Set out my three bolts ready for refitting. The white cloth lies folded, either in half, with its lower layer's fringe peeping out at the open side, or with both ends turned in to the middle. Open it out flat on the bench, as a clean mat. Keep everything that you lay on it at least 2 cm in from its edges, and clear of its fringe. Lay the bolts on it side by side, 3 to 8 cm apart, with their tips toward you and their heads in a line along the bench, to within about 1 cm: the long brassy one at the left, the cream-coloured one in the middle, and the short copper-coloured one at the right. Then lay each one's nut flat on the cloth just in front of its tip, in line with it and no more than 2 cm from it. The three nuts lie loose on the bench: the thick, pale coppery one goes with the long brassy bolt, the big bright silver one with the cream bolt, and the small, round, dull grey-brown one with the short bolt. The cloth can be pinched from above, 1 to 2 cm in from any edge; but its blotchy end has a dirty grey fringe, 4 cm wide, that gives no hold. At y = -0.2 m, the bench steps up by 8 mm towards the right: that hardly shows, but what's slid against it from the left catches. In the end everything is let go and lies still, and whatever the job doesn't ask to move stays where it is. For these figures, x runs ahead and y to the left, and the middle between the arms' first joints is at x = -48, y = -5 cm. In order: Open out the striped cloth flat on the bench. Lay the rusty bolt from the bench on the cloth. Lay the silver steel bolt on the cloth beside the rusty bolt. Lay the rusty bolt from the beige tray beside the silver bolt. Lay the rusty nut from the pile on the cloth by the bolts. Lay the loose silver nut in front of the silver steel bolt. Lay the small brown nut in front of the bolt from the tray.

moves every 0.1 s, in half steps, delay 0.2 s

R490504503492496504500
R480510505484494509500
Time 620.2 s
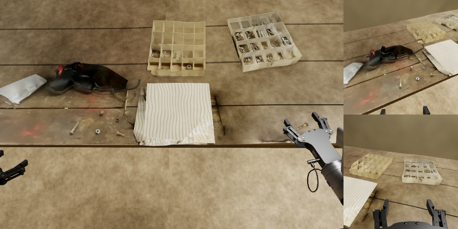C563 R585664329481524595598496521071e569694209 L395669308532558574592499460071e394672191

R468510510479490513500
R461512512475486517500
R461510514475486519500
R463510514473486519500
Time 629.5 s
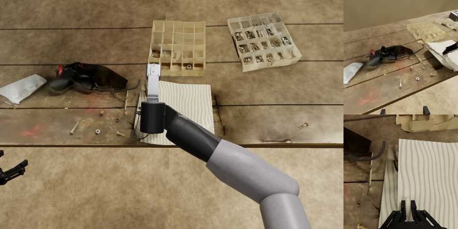C563 R482706359491586550599513496009e552650278 L395669308532558574592499460071e394672191

R498494502
hold
hold
hold
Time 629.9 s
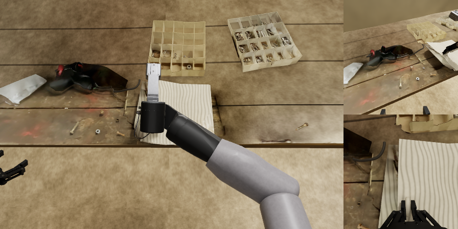C563 R482705359491586550599513496009e552650278 L395669308532558574592499460071e394672191

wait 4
R498518500
R496532500
R496540498
R498534498
R498522498
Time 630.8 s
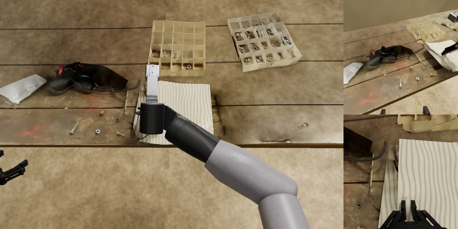C563 R481708360491586551599513496009e551651278 L395669308532558574592499460071e394672191

R500518498e498490504
R498520500e498488504
R504516506
R502514504
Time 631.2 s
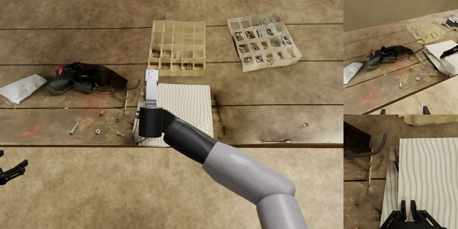C563 R480712359490586550599513496009e550651278 L395669308532558574592499460071e394672191

R498516500
R498518500
R500514498
R502508498
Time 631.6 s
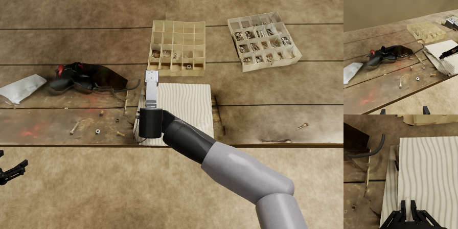C563 R480715360491586551599513496009e549650278 L395669308532558574592499460071e394672191

R502506498
R502506498
R502506498
R502506498
R502504500
hold
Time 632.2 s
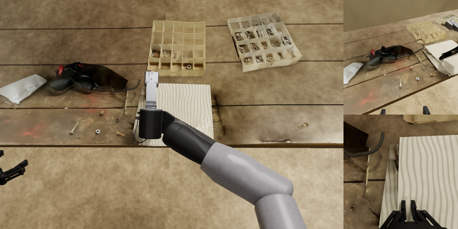C563 R480715360491586550599513496009e549651278 L395669308532558574592499460071e394672191

hold
R500502500500500498514
R500500500500500498509
R500500500500500500506
hold
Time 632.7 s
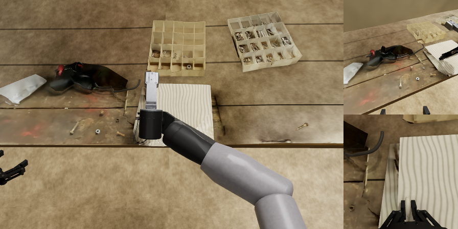C563 R480716360491586550599512496017e549651278 L395669308532558574592499460071e394672191

hold
hold
hold
hold
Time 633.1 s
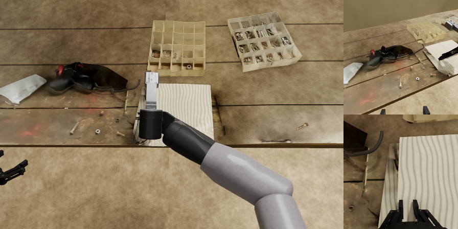C563 R480716360491586550599512496018e549651278 L395669308532558574592499460071e394672191

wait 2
R500500500500504500483
R500500500500508500483
R498500498500504500492
R500500498500502500492
R502500500500500500492
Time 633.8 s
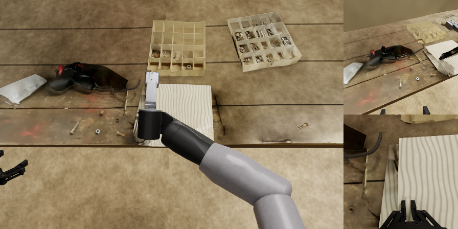C563 R480715360493586551599512493009e548651277 L395669308532558574592499460071e394672191

hold
hold
R504482500
R506464500
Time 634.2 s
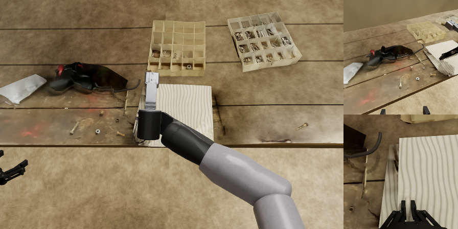C563 R480715360493586551599512493009e549651278 L395669308532558574592499460071e394672191

R508440504
R510428503
R508450506
R502480506
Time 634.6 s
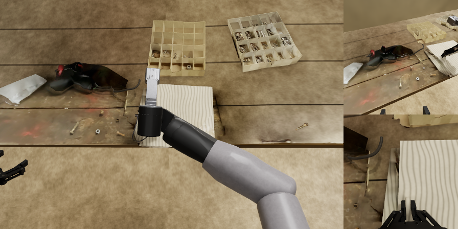C563 R482707359493586550599512493009e551649278 L395669308532558574592499460071e394672191

hold
hold
hold
R512482501500500502492
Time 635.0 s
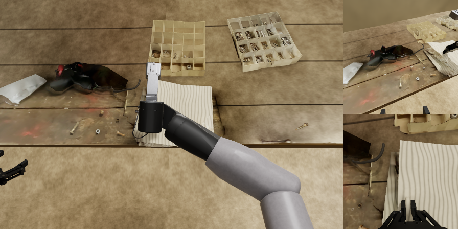C563 R482704359493586551599513493009e553647279 L395669308532558574592499460071e394672191

R522468501500500504492
R538452502502502506492
R548446501502502506492
R556444501500500506492e566470500
R558446501500500506492e566468498
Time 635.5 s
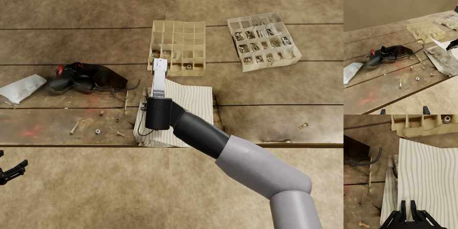C563 R488697359490586551598516493009e560645279 L395669308532558574592499460071e394672191

R564448507
R566454502
R568460502
R570464502
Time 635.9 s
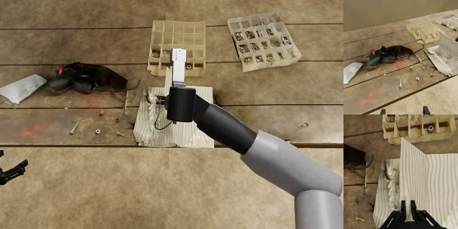C563 R500687359487586550598519493009e572641278 L395669308532558574592499460071e394672191

R544478502
R544480502
R556478499502498502492
R546482504
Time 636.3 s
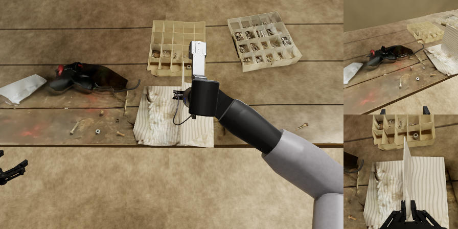C563 R510683358487586550598519493009e581639275 L395669308532558574592499460071e394672191

R548486501
R556486497e543482480
R548488501e533480484
R550490503500500498492
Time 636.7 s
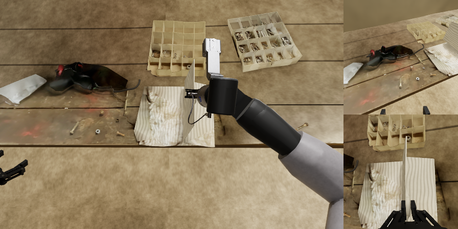C563 R521680358486585551598520494009e588638272 L395669308532558574592499460071e394672191

R558492499
R550494501
R548496501
R558498499502496500492
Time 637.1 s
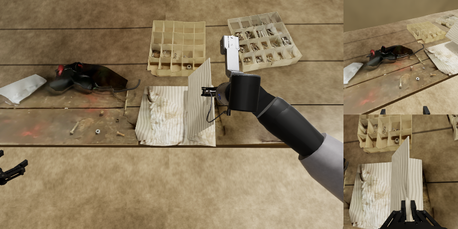C563 R532678359487585550598519493009e595636268 L395669308532558574592499460071e394672191

R550500499
R550506497
R556508497
R550508499
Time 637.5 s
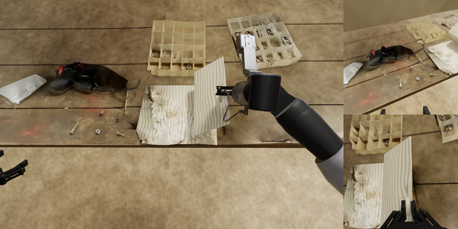C563 R540678358485585551598519496009e600635264 L395669308532558574592499460071e394672191

R548512499
R560516499500498498492
R550512499
R550516499498502496492
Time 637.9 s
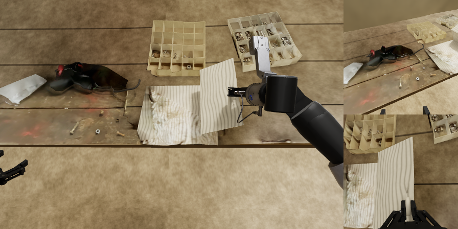C563 R551680358486585551598518497009e605635259 L395669308532558574592499460071e394672191

R558520499500500494492
R550518499
R548522497498502496492
R556528497498498494492
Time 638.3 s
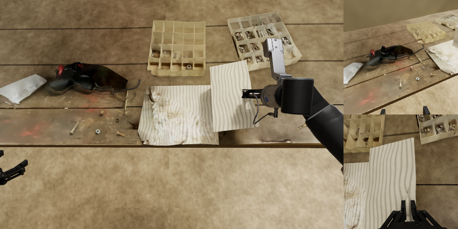C563 R561683358489585551599515496009e608635256 L395669308532558574592499460071e394672191

R548524497
R546526498498502496492
R554534499500500494492
R546528496
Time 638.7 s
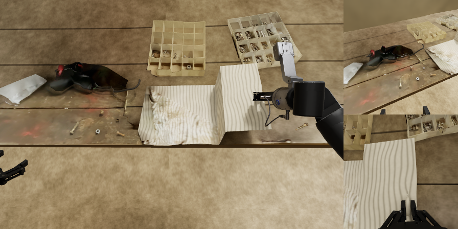C563 R569686358490586551599512498009e610636253 L395669308532558574592499460071e394672191

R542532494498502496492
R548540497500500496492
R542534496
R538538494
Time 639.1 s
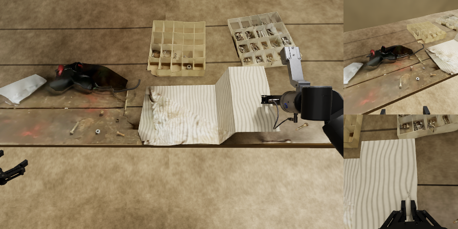C563 R578692358494586551600509498009e612636250 L395669308532558574592499460071e394672191

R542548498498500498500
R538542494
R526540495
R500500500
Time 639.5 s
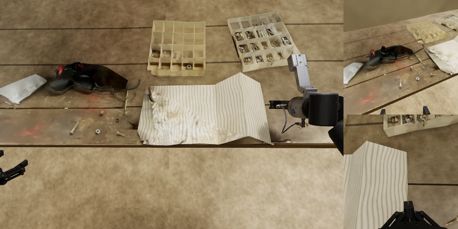C563 R586700358495586550600507498000e613638248 L395669308532558574592499460071e394672191

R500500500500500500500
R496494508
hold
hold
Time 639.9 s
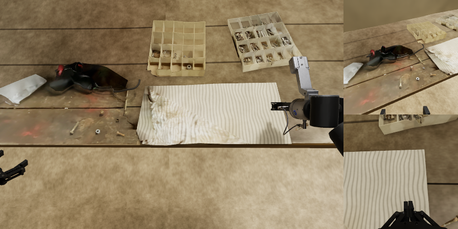C563 R586700358494586551600508498000e613638248 L395669308532558574592499460071e394672191

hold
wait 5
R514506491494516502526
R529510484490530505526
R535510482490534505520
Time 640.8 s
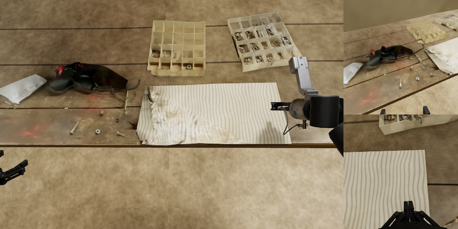C563 R587701357496587549599508493005e613638248 L395669308532558574592499460071e394672191

R537510482490536503505
R537512482490536503500
R535512484492536502500
R535510482492536502500
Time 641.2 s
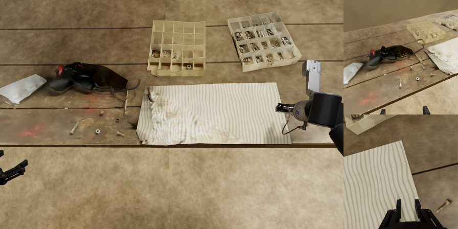C563 R595704353506590542594509467025e612639248 L395669308532558574592499460071e394672191

R535510482492536502500
R535510482494536500500
R535512482496536498500
R519508489498520500500e494516500
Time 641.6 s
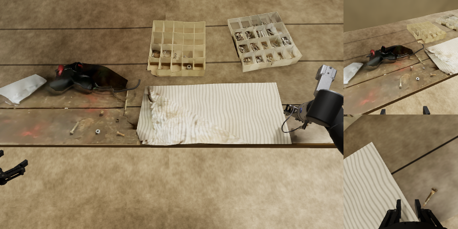C563 R602706350516592535581508442025e612640249 L395669308532558574592499460071e394672191

R518506491498518500500e494518500
R519508489498524500500
R519510487498524500500
R510504493498512500500
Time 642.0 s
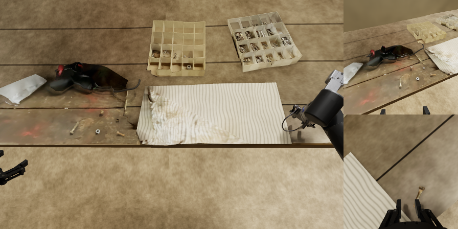C563 R607708347522593530570507429025e611642249 L395669308532558574592499460071e394672191

R510502493500510498500
R510502495500512498500
R510504493500512498500
R512504493500512500500
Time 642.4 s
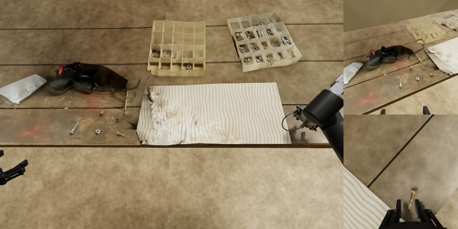C563 R610709346526593527563506422025e610643250 L395669308532558574592499460071e394672191

R514504491498512500500
R512502493498512500500
R504500498500506500500
hold
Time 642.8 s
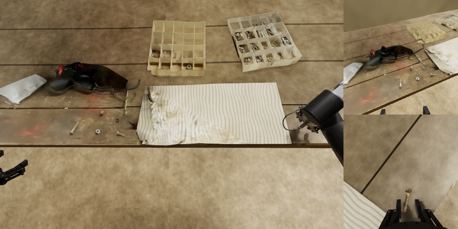C563 R612710344528593524556505417025e610644250 L395669308532558574592499460071e394672191

hold
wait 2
R500510502
R500520502
R500524500
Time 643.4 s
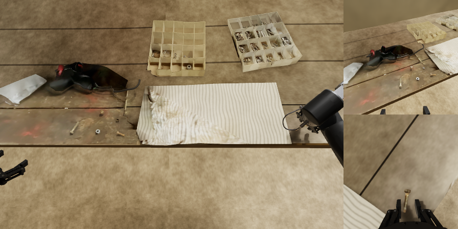C563 R612710345528593525555505417025e610644250 L395669308532558574592499460071e394672191

R500520500
R500518502
R500516502
R500518500
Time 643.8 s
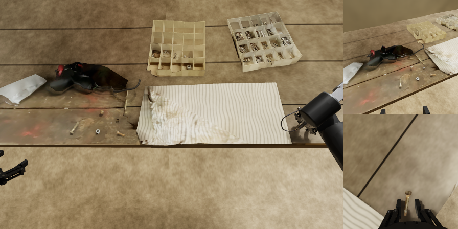C563 R612714345528593525555505417025e609645250 L395669308532558574592499460071e394672191

R500516500
R500512500
R500506500
R500506498
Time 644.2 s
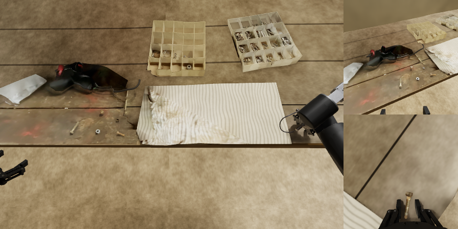C563 R612716345529593525555505417025e609646251 L395669308532558574592499460071e394672191

R500504498
R500504498
R500506498
R500504498
R500504498
R500504498
R500504498
R500504498
R500504498
R500504498
R500504498
R500506498500500498494
R500506498500500498494
R498506498500500500489
R496504498500500500489
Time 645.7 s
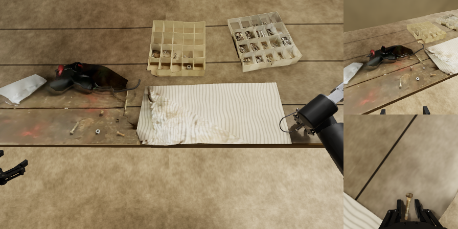C563 R613716345529592525555505417021e608646251 L395669308532558574592499460071e394672191

R496504498498500500491
R496502500498498500493
R496500500500498500494
R496500500500500502495
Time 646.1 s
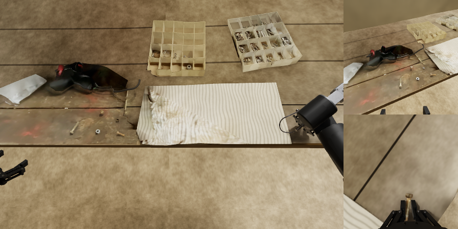C563 R613717345530592524555505416011e608646251 L395669308532558574592499460071e394672191

R498500500500500502495
R498500500500500500504
hold
hold
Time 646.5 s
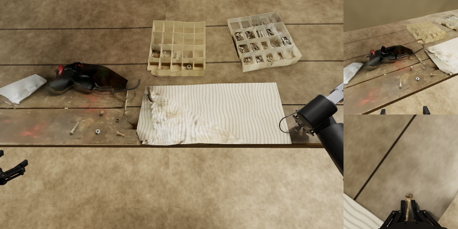C563 R613717345529592525555505417011e608646251 L395669308532558574592499460071e394672191

R498486500
R498472500
R466452506506490500500
R437436513512482499500
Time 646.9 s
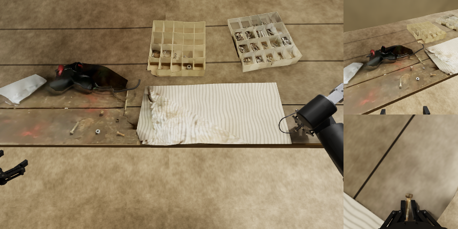C563 R612716344529593524555504417011e609646250 L395669308532558574592499460071e394672191

R423454514514480499500
R429476512514482497500
R430492510512480497500
R454498504508486498500
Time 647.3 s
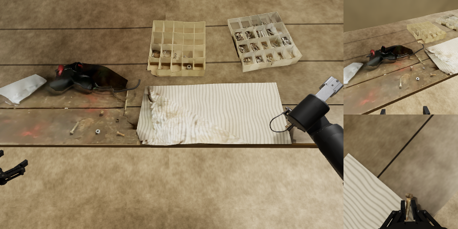C563 R598708347526590535565510425011e610645249 L395669308532558574592499460071e394672191

R454496504508488498500
R440494507510486497500
R424496510510482497500
R450496507506488498500
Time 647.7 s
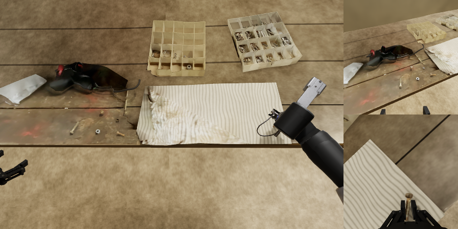C563 R586708348523588543573513433011e609646249 L395669308532558574592499460071e394672191

R450496507504488498500
R440494509506486498500
R424494508506482500500
R452494507504488500500
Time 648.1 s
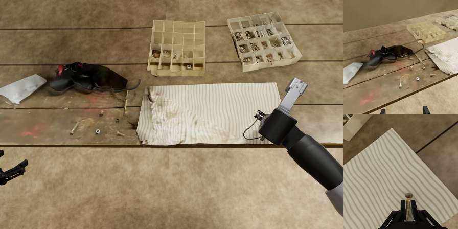C563 R575708349520586547580514441011e607648251 L395669308532558574592499460071e394672191

R452494509502488500500
R439494511502484500500
R425492512502482500500
R454490508502490500500e487486521
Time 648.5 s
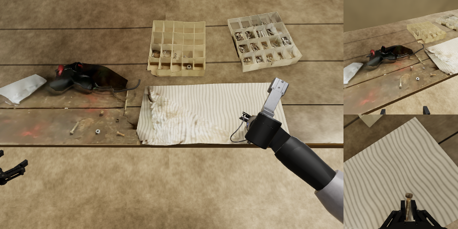C563 R562709349514585550585515450011e604649255 L395669308532558574592499460071e394672191

R454490510502490500500e487484521
R445488515504484498500
R429490514504482500500
R454492510502490500500
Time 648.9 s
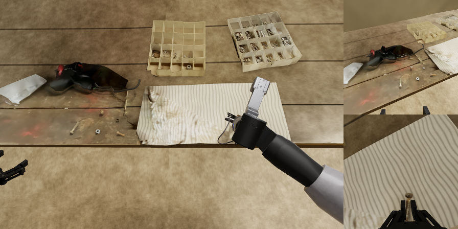C563 R550709350509585551590515459011e600648259 L395669308532558574592499460071e394672191

R454490510502490500500
R443490513502486500500
R429490514502482500500
R455492512504488500500e481486521
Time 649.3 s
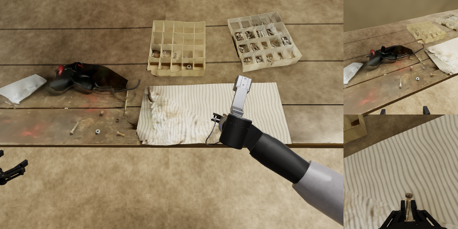C563 R538709351504585552594515468011e596648263 L395669308532558574592499460071e394672191

R454492510502490498500e477484523
R445490513498488496500
R427488514498484498500
R455490512500490498500
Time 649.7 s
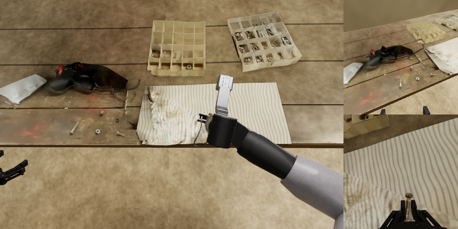C563 R527709352499586551597514478010e590648268 L395669308532558574592499460071e394672191

R454490510498490498500
R443492513494486496500
R427490514494484494500
R455490512496490496500
